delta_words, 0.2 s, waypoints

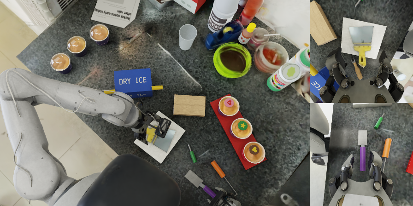R 231 1114 -79, -57 66 49, 66 1 76, 44. L -12 1075 172, 46 87 -16, -41 5 -91, 99. Camera 1174, 0 97 26, 100 0 0

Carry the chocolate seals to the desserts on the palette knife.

R right 2 up 13 away 2 tipaway 0 open 1 L right 0 tipaway 0 open 1
